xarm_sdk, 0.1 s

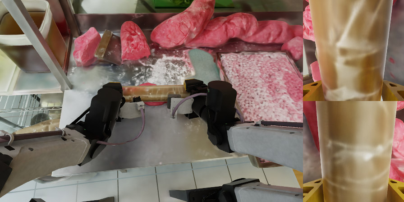R 344 -174 52, 81 20 -55, 56 1 83, 58. L 347 66 53, 82 -17 -54, -55 1 -84, 58. Camera 58 5 561, 45 -9 -89, -10 -99 5
right.set_servo_cartesian([344.4, -174.2, 51.7, 123.8, -6.4, 100.0])
right.set_gripper_position(524)
left.set_servo_cartesian([347.1, 66.0, 53.3, -122.8, -4.9, -98.6])
left.set_gripper_position(524)

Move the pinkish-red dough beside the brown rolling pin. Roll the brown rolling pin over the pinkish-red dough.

right.set_servo_cartesian([312.4, -180.2, 21.7, 127.7, -5.3, 98.1])
right.set_gripper_position(159)
left.set_servo_cartesian([318.4, 77.3, 23.9, -126.2, -1.5, -98.0])
left.set_gripper_position(165)
